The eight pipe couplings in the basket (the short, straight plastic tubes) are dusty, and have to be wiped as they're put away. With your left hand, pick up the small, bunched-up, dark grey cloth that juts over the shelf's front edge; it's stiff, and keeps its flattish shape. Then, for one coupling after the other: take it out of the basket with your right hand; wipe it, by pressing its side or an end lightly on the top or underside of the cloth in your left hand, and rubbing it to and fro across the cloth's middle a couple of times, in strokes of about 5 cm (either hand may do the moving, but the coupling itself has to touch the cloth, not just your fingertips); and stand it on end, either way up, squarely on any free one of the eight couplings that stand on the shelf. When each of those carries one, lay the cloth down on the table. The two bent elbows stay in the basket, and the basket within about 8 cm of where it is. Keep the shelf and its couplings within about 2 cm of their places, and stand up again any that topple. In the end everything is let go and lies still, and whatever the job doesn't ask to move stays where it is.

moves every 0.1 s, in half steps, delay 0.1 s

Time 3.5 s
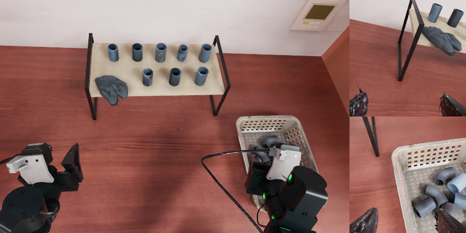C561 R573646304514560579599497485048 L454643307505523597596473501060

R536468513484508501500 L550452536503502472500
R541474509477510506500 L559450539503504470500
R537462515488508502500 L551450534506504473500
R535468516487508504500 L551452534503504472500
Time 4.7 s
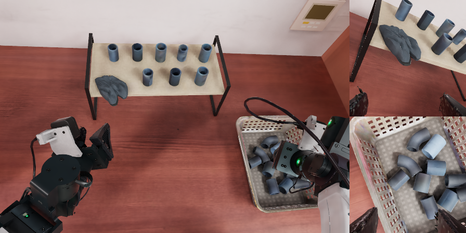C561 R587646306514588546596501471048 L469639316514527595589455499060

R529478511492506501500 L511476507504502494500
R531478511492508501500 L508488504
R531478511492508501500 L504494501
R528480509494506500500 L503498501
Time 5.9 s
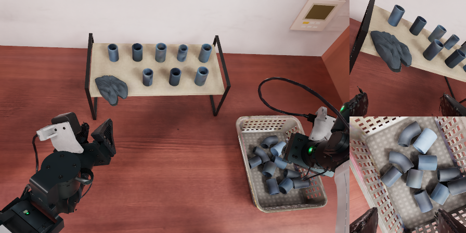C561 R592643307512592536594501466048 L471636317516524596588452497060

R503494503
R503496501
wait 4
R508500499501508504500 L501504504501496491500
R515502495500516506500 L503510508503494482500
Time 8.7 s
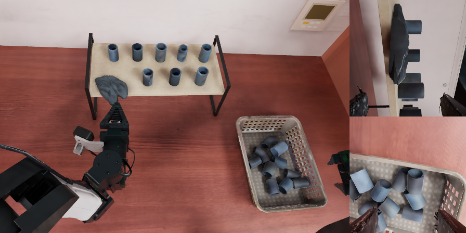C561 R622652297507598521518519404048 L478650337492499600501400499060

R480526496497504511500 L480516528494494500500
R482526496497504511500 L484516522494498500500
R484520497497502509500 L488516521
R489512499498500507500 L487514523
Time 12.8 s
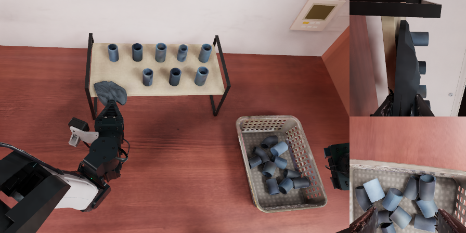C561 R619649301525594525514522404048 L475652339493504600502400504014

R499550484487510511500 L549476437504524499490
R496542487489506510500 L560484446501528497490
R496522489493504504500 L571490447501534497490
R497510491 L569492454501532497490
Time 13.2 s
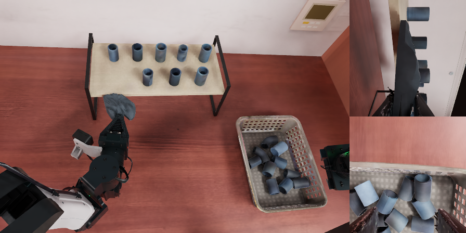C561 R619654300523595520510518402048 L483653328507507600505400507014

R497510491 L573490461503534495490
R497510491 L581490465504536494490
R497510491 L578494468503534495490
R497510491 L583508466499536496490
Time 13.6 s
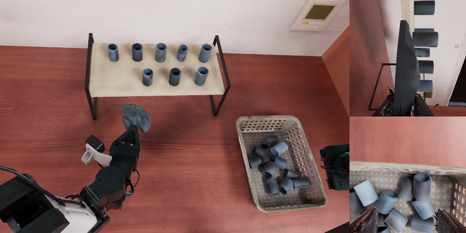C561 R619654300522596519510518402048 L493654323523508597506400507014

R500506494 L587514465499538498490
L584510468499536496490
L588506466501538496490
L593500469502540493490
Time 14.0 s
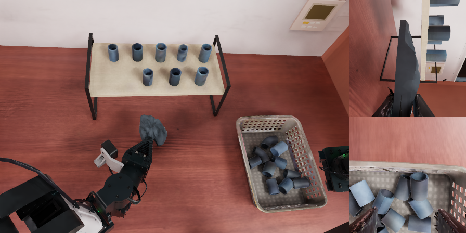C561 R618655299522596518509516402048 L503661318538513591510401510014

L592496472502536493490
L596494472503538491490
L599492469503540491490
L592494472501536491490
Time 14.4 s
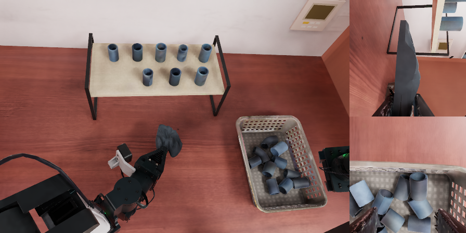C561 R618655299522596518509516402048 L513665314552515584512401511014

L594494466501538491490
L594494466502538493490
L590498468500536494490
L568490475502528493490
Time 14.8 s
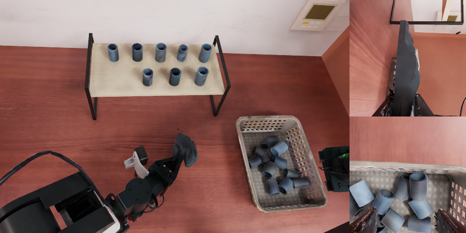C561 R618655299522596518509516402048 L525669309567518572514402511014

L561486480502524493490
L557486481502522493490
L557484481504520492490
L553484482504518492490
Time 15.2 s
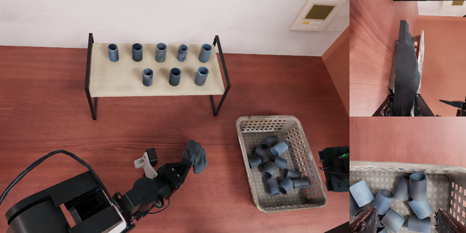C561 R618655299522596518509516402048 L531671306573518565514402512014

L548484486504516492490
L544482487504514492490
L542482488503514495490
L542482486503514495490
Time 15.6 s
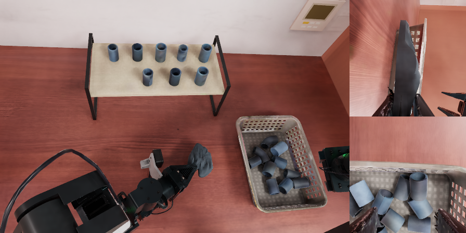C561 R618655299522596518509516402048 L534673305577519561515402512014

L542478488504514492490
L539478489506512492490
L533478491504508492490
L528476495506506494490
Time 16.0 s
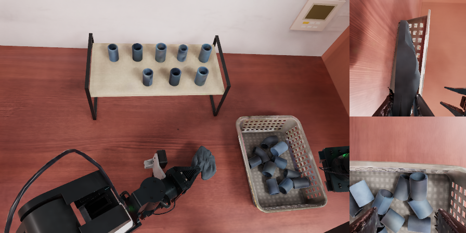C561 R618655299522596518509516402048 L536674304579520558516402512014

L526472496506506492490
L525472498506506492490
L525472498506504492490
L520478497504504494490
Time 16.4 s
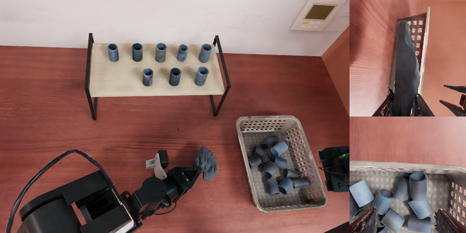C561 R618655299522596518509516402048 L538672304580518557514402511014

L511486496
L506490500
L503492501
L503494501
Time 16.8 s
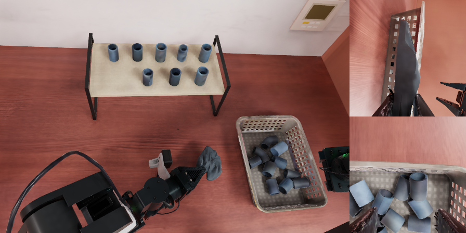C561 R618655299522596518509516402048 L539671303581517556513401510014

L500496500
L500496500
L500496500
L500496500
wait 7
R481500513500494500493
R465500522498488501493
R442500536498480501500
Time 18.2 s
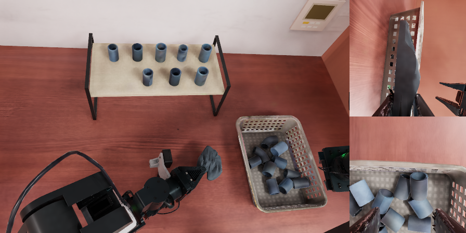C561 R616655301522596518512516402042 L539671303581517556513401510014

R432498542498476501500
R445496531498482501500
R444492529496482501500
R437492534496480501500
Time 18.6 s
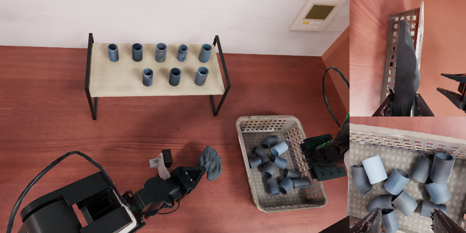C561 R607656307518596520523515404042 L539671303581517556513401510014

R437490540498478501500
R441488543499478498500
R447488543499480498500
R453486543499482498500
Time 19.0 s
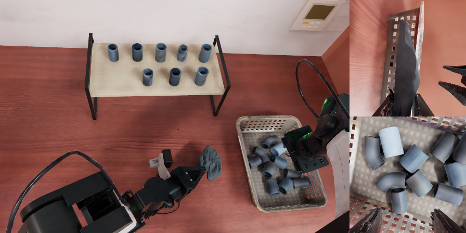C561 R595656313513597520538514409042 L539671303581517556513401510014

R464488537499486498500
R481486525499492498500
R492498515497498503500
R499506509496500506500
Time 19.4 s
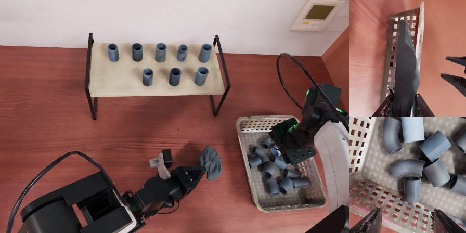C561 R590657316511598519544512411042 L539671303581516556513401510014

R499512509496500506500
R496510508496500508500
R496508508496500508500
R496508508497500509500
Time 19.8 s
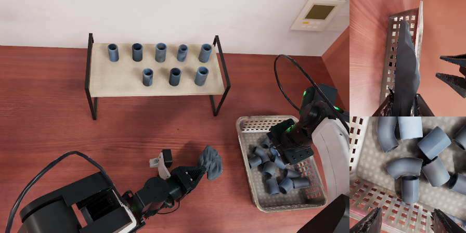C561 R589660316509598515544510411042 L539670303581516556513401510014

R494508508497500509500
R497506509499500509500
R499500511500500506500
R501494510
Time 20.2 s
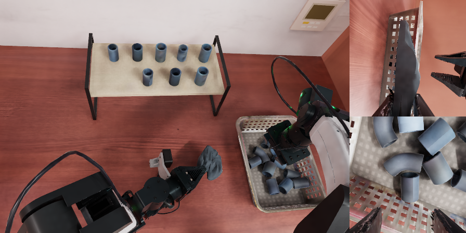C561 R588663316505599512544509411042 L539670303581516556513401510014

R503490509
R505488509
R505490509
R505492509
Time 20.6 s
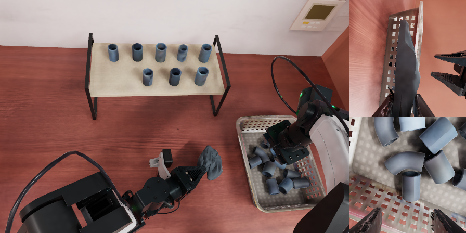C561 R588662316505599513544509411042 L539670303581516556513401510014

R503496503
hold
hold
hold
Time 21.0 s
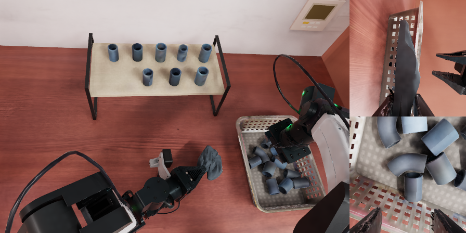C561 R588662317504599513543510411042 L539670303581516556513401510014

hold
R497518499494498506500
R492538496486498515500
R487564494477496525500
R482576491474496530500
R484554497482496523500
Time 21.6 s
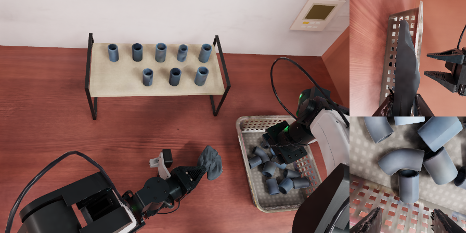C561 R587671316493600501543504410042 L539670303581516556513401510014

R484546497488496521500
R485540501490496520500
R487544498489498518500
R488534496491498516500
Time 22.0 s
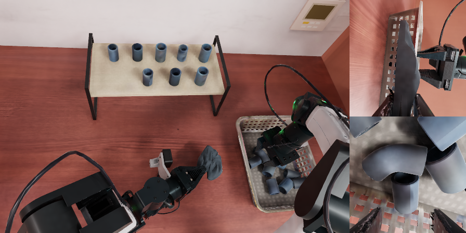C561 R586679315482598492544501410042 L539670303581516556513401510014

R489526497494498513500
R492522501495500510500
R491524499495500510500
R491524497494500508500
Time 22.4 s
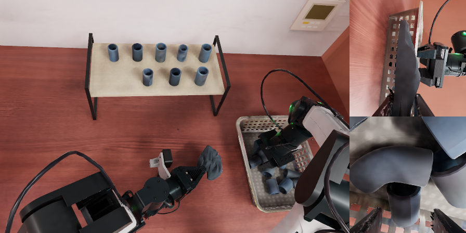C561 R585682315478597489544500410042 L539670303581516556513401510014

R492520496496500508500
R493518498496500508500
R493518498496500508500
R495518497496500506500
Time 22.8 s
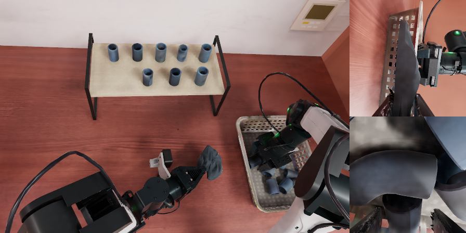C561 R584686315474595486544499410042 L539670303581516556513401510014

R495512497
R495506497
R497504497
R497504497
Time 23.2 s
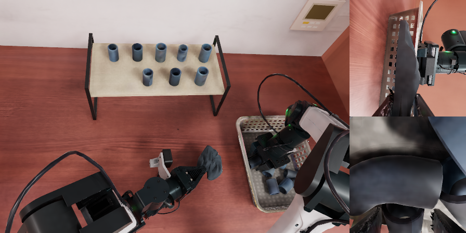C561 R583687315472595486544499410042 L539670303581516556513401510014

R497504497
R497504497
R497504497
R497504497
R499504496
R499504496
R499504496
R499502496
R499502496
R499502496
R499502498
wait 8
R499498498
R500496500
R500496500500500500460
R501496502500500500460
R501494502502500499472
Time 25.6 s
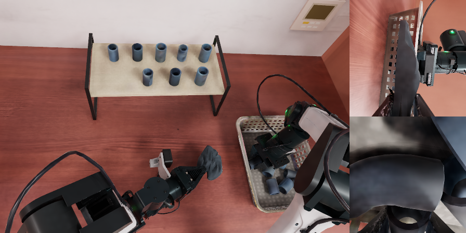C561 R583687314471595485544499410029 L539670303581516556513401510014

R501494504502500499472
R501494502502500499472
R501494504
R501496504
R501496504
R501496504
R501496504
R501496504
R501496504
R501496502
R501496504
R501496504
R501496504
R501496502
R501496502
R501496502
R501496502
R501496502
R501496502
R501496502
R501496502
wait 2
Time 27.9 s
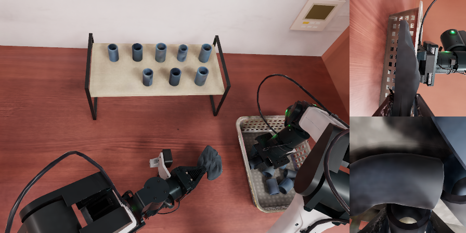C561 R583687314471595485544499410029 L539670303581516556513401510014

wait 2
R504474505502498499490
R507450508504498499490
R500418513506492500490
R492400515507484502490
